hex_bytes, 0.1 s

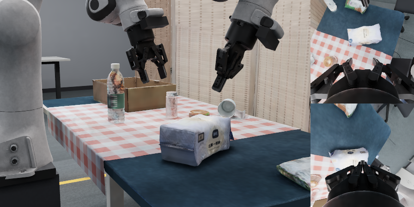R 160 116 880, -42 90 -11, -53 -34 -77, 1. L -3 117 1042, 31 94 -17, -67 9 -74, 69. Camera 319, 0 19 98, 100 0 0

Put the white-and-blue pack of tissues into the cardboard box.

85C7CC84F7C27DF7BDFFA83D8268A38168347CC2F6
